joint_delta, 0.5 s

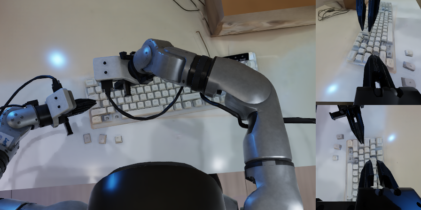R joints -86 -19 74 22 47 39 38, 284 94 56, -5 56 -82, 100 8 0, 12. L joints -33 80 -67 15 -54 -30 -43, 245 161 29, 28 -82 -50, -95 -32 -2, 0. Camera 105 7 689, 19 -1 -98, -7 -100 0

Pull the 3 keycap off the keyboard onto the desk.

R634372450056645687198488 L503500493500501515499500
